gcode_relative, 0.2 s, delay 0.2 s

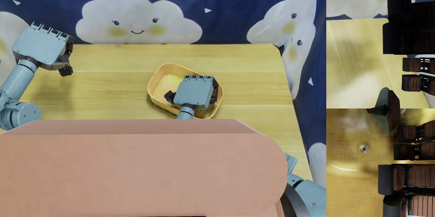R 468 -146 7, -4 -32 -95, -74 65 -19, 7, tips -70 -82 98, -69 -100 105, -44 -103 98, -14 -82 63, 5 -92 52. L 508 274 167, 2 15 -99, 100 9 4, 21, tips -72 82 101, -70 109 105, -48 122 106, -12 82 60, 8 91 52. Camera 8 -14 846, 44 -2 -90, -1 -100 1

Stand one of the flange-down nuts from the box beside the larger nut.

T1 G91 G1 X-0.5 Y0.8 Z3.5 A0.3 B0.3 C0.0 S5.5
T2 G91 G1 X0.0 Y0.0 Z0.0 A0.0 B0.0 C0.0 S21.5
